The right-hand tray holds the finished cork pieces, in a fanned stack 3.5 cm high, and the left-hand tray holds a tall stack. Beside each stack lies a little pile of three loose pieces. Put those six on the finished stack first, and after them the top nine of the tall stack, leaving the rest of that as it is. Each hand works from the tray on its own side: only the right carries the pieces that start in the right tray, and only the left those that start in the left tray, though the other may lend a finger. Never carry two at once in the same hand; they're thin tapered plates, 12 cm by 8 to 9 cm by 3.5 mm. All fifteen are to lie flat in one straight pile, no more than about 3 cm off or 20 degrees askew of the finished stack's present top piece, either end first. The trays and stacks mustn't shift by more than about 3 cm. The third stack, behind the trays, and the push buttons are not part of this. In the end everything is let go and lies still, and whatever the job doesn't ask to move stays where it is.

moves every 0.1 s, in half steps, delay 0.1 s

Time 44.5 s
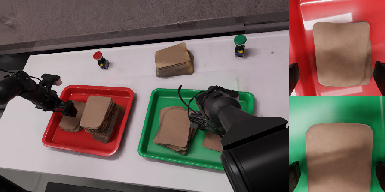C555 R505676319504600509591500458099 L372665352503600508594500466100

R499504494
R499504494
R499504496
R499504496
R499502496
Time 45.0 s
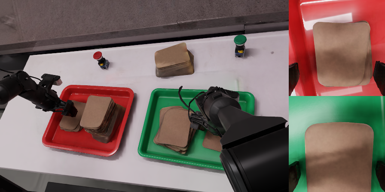C555 R506677319504599509591500458099 L372665352503600508594500466100

hold
hold
hold
R500500498500498500478 L504510499
R500500498500498500478 L508518497502502500500
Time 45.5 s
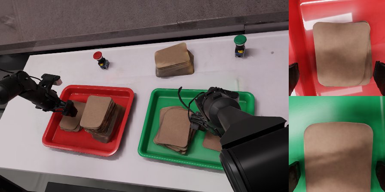C555 R505677319505599509591500458088 L372665352503600508594500466100

R502486498500500500490 L507528495
R502470498500500500494 L512536496
R502450498500500500494 L510538501
R500434500500500500494 L508542501502502500500
R499436504500500500504 L506536499
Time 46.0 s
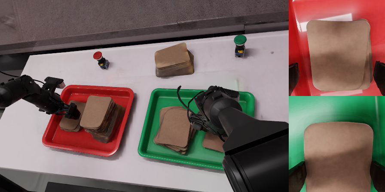C555 R506672319505599509591499458084 L373670351503600509594500466100

R497444505 L504530499
R496464503 L502522502
R496478503 L502518502
R496486503 L502516500
R497488505 L502514500
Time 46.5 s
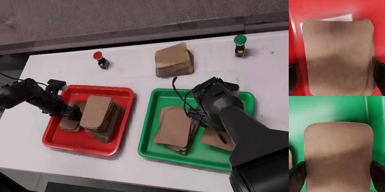C555 R506666319506599509591498458084 L373673351504600509594500466100

R497490505 L504512497
R498494502 L504512497
L502512498
L502510500
L502506500
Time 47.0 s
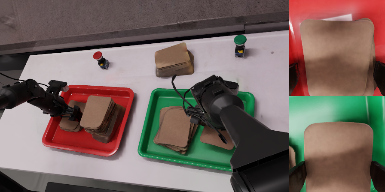C555 R505665319505599509591499458084 L373674351504600509594500466100

hold
hold
hold
hold
R484488504500498500500 L500500500500500500477
R467476507500496502500 L500500500500500500477
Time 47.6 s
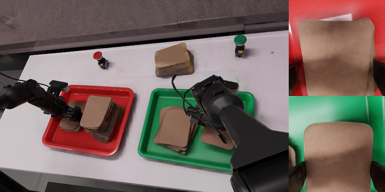C555 R505664319505599509591499459084 L374674351504600509594500465089

R433470511500492502500 L500484500500500500489
R405472515500492502500 L500466500500500500494
R389486517498490500500 L500456500500498500494
R385500518496492501500 L498446502502498500494
R399514514496494499500 L497458505502498502504
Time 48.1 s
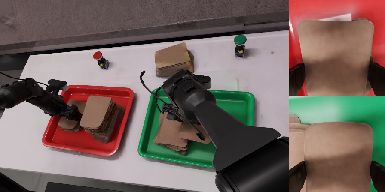C555 R486659323503599511594501467084 L374671350504600509594499465084

R415522512498494498500 L496472503
R443530508 L494484503
R466534505 L494486503
R486528504 L494486503
R495520507 L494486503
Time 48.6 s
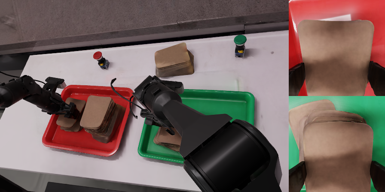C555 R474665324504600507596498471084 L374669350504600509594499466084

R499510506 L497488505
R501506506 L498494502
R503504504502500500517
R502504502502500500517
R502504502502500500510
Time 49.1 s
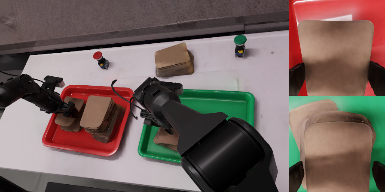C555 R473666324504600508595499470095 L374667351503599509594500466084

R502504502
R502502502
hold
hold
hold
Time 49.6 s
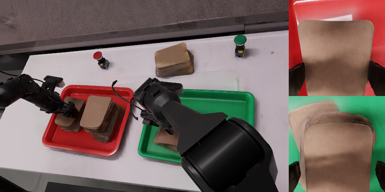C555 R473666325504600509596499470099 L374667351503599510594500466084

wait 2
R508480499 L500474500
R516458498504500499500 L502448500
R551436489508496499500 L537424491
R586424482514494496500 L570414480500498498500
R625434473517492492500 L612434466497496496500
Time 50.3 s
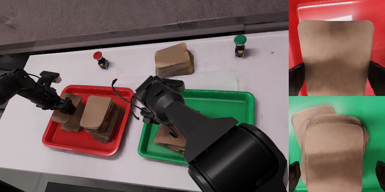C555 R478658324502599514596502472099 L379656350503599510594501466084

R649446469519490489500 L637458457497494496500
R659464468519490489500 L651482453498494498500
R658474472521490491500 L653494451496494499500
R652484475519490493500 L652506449496494501500
R646490476517488494500 L653508451496494501500
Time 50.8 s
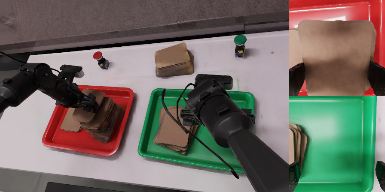C555 R511649315507596527597500476099 L411650341505599510594499467084

R625494481513490494500 L654512457498494500500
R605498486512492496500 L652518459498494502500
R578502493508494499500 L652524457496494503500
R561504500506494501500 L652526457498494502500
R533504508 L646528460498494502500
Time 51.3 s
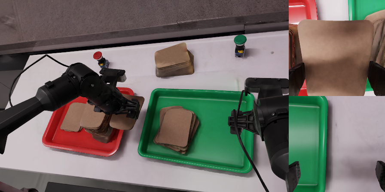C555 R533648310508594533598498480099 L445652331505599509595498469084

R514502512 L640530461
R502502514 L617534468
R500504514 L597536472
R500504514 L564536483
R500504514 L541534490
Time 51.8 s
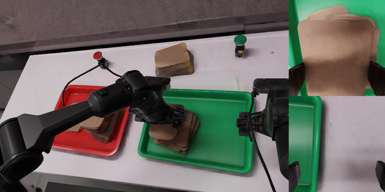C555 R535647310508594534598499482099 L470660324504600508596499471084

R500504512 L518524500
R501504508 L509514505
R501502506 L505504507
R501500504 L503500508
L503498506504500497517
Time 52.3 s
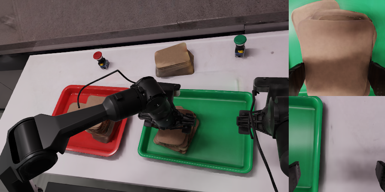C555 R535648311507594534598500481099 L471665323502600507596500472084

L503498506504500497517
L501498506504500497510
L499498504
L498498502
L498496502
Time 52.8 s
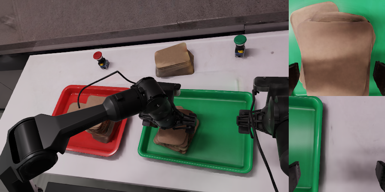C555 R535648311507594535598500481099 L472665323503600509596500472099

L500494502
L500494500
L500496500
hold
hold
hold
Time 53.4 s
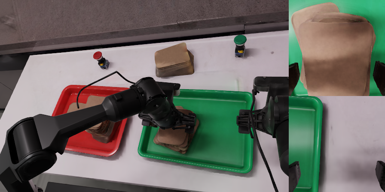C555 R535648311507594535598500481099 L472665323503600509596500472099

hold
L486480504
L473460508
L428446520
L389444531498502502500
L352456543
L337466547497502505500
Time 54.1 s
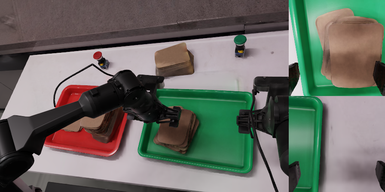C555 R535648311507594535598500481099 L457654328504599512595499470099

L333480545497502505500
L332488543496502503500
L334496543494504501500
L337502547496504501500
L337508547496504501500
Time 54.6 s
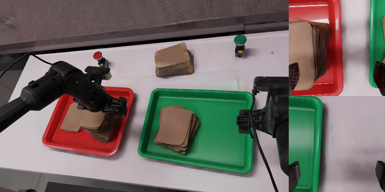C555 R535648311507594535598500481099 L420648337502599511595501470099

L339514546496504501500
L339524546496506499500
L339532548496506499500
L355556544496506499500
L373580542495506497500
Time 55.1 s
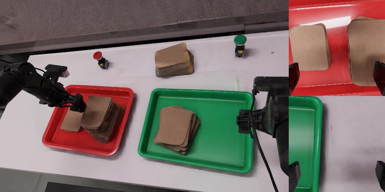C555 R535648311507594535598500481099 L385650347501599511594503467099

L418600532495504497500
L457610522495504497500
L486594512495500495500
L497576508495498495500
L501550504495496495500
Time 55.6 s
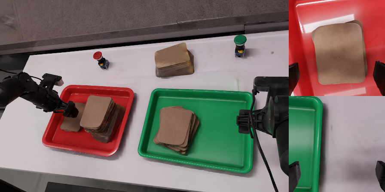C555 R535648311507594535598500481099 L374665351501599510593503464099

L502532502497496494500
L502524500495496495500
L502522500495496495500
L502520500495496495500
L502520500495496495500
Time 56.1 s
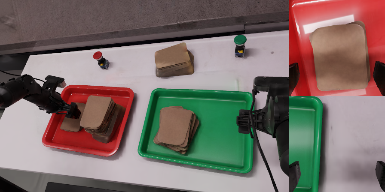C555 R535648311507594535598500481099 L374668351502599510593502464099

L500514500
L500508500
hold
hold
hold
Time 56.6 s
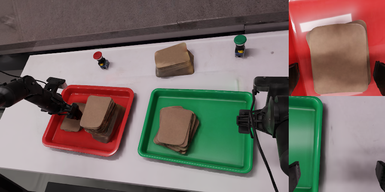C555 R535648311507594535598500481099 L374670351504600509594499465099

hold
L502510498500494502500
L503520495502488502500
L505526493502486500500
L505528491500488500500
L505522493498494502500
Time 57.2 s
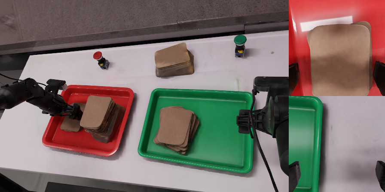C555 R535648311507594535598500481099 L374673350503599510596500472099

L505516495
L505510495
L503508494
L503508494
L503508494
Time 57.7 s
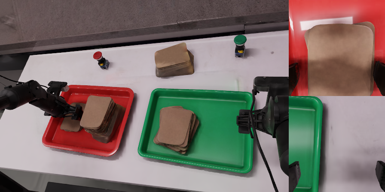C555 R535648311507594535598500481099 L374675351503599510597500474099

L503506494
L503504494
L503504494
L503504495
L501502496
hold
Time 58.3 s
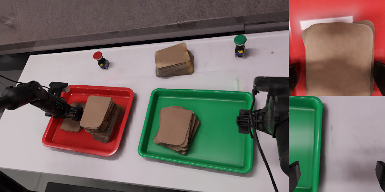C555 R535648311507594535598500481099 L375675350502599510597500474099

hold
hold
L500500500500500500478
L500500500500500500478
L500500500500500500488
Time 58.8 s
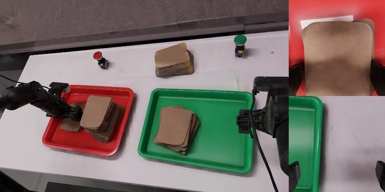C555 R535648311507594535598500481099 L375675350502600509596501473084

L500500500500500500493
L500500500500500500494
L500500500500500500494
L500482500
L500466500
L500456500
L501448504
L501460504
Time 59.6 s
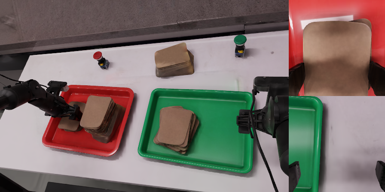C555 R535648311507594535598500481099 L375671350502600509596501473084

L501474504
L500486502
L501488504
L501488504502500500504
L501488504502500500490
L499490504
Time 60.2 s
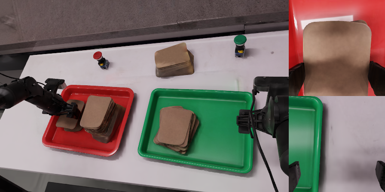C555 R535648311507594535598500481099 L375669350502600510596501474084

L500494502502500500504
hold
hold
hold
hold
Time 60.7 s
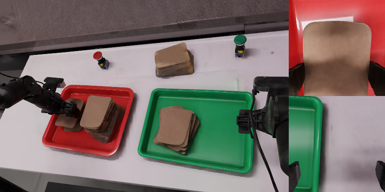C555 R535648311507594535598500481099 L375668350502599510596501473084

L500476500
L502450498
L533420489
L562406481498500498500
L607426469
L636450461
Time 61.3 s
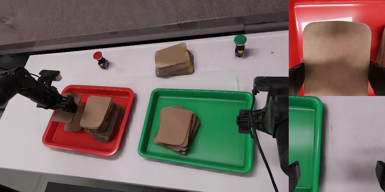C555 R535648311507594535598500481099 L384653348503599510596500473084

L651478455
L655490454498498498500
L656498456
L656502456
L656508458
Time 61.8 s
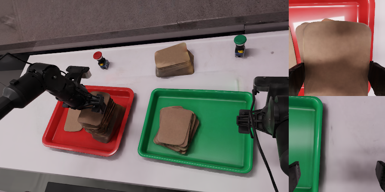C555 R535648311507594535598500481099 L418649339505599511596499471084

L656518458
L654524459
L654526457498496502500
L648528459
L642530460
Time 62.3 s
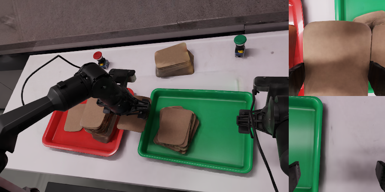C555 R535648311507594535598500481099 L452653330504599510596498472084

L619532468498498502500
L599534472
L566534483
L543532488
L520522495
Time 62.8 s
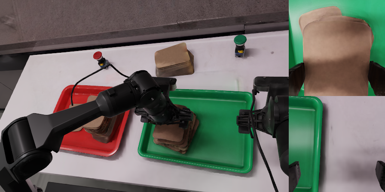C555 R535648311507594535598500481099 L472662324503600507596499473084

L508514503
L505504505
L505500505504502497490
L503498504504502499516
L501498504504502499517
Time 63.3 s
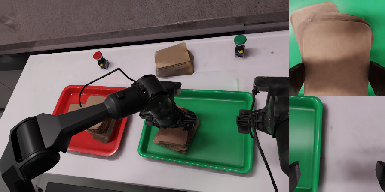C555 R535648311507594535598500481099 L472664323502600507596500473089

L501498504504500499511
L501496504
hold
hold
hold
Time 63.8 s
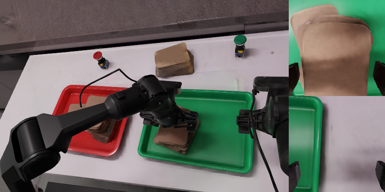C555 R535648311507594535598500481099 L473664324502600509596500473099

hold
hold
hold
hold
hold
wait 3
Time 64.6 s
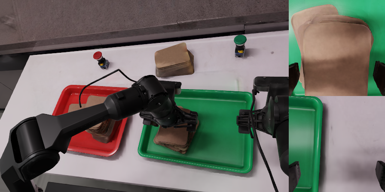C555 R535648311507594535598500481099 L472664324502600509596500473099

hold
L486484502
L475466506
L436452519
L401448528
L364454539
L350462541
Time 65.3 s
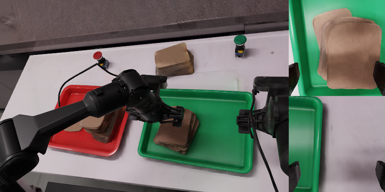C555 R535648311507594535598500481099 L459654327503599511596500473099

L346470541
L346478539
L346484539
L348490539496502501500
L348496541
